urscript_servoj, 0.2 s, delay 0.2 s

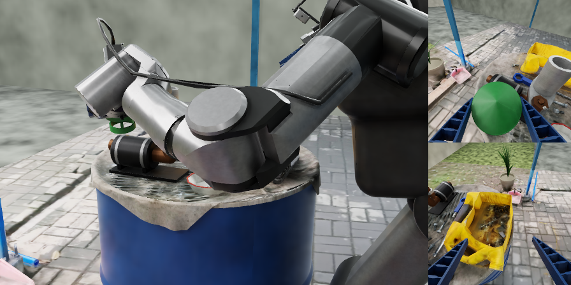R joints 16 -51 -58 -122 87 -78 68, 340 -420 226, 76 30 -57, 35 -94 -3, 101. L joints -34 53 -15 -97 -86 -46 -57, 522 129 178, 56 -73 -39, -77 -64 8, 70. Camera -121 973 430, 42 -86 -29, -90 -44 0
servoj([0.2849, -0.8819, -1.0116, -2.1321, 1.5182, -1.3646, 1.1904]) # right
rq_move(0) # right
servoj([-0.5858, 0.9308, -0.2551, -1.6973, -1.4979, -0.7994, -1.0019]) # left
rq_move(79) # left

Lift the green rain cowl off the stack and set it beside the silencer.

servoj([-0.5989, 0.8335, -0.4386, -1.6338, -1.7709, -0.7772, -1.0448]) # left
rq_move(182) # left
